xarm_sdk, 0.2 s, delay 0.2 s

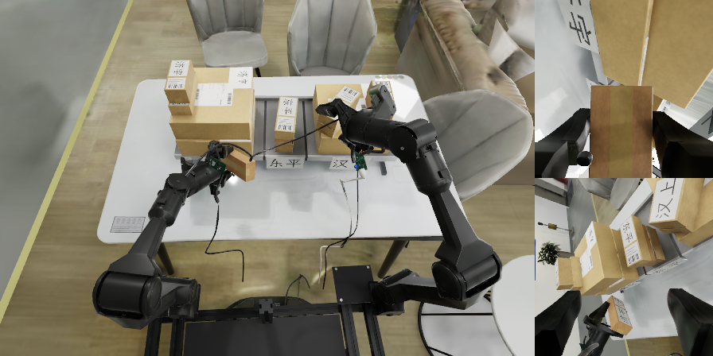R 323 -111 407, 66 46 -59, -25 -61 -75, 83. L 340 156 229, 71 -50 -50, 54 -7 84, 56. Camera -136 49 954, 50 0 -87, -1 -100 -1
right.set_servo_cartesian([323.4, -111.0, 407.0, -128.2, -17.1, -42.4])
right.set_gripper_position(842)
left.set_servo_cartesian([340.4, 156.2, 229.4, 120.9, 12.8, 62.4])
left.set_gripper_position(568)

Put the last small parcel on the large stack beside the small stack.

right.set_servo_cartesian([290.8, -50.1, 413.6, -125.5, -3.0, -39.5])
right.set_gripper_position(846)
left.set_servo_cartesian([333.3, 123.7, 289.6, 111.0, 23.4, 61.3])
left.set_gripper_position(456)
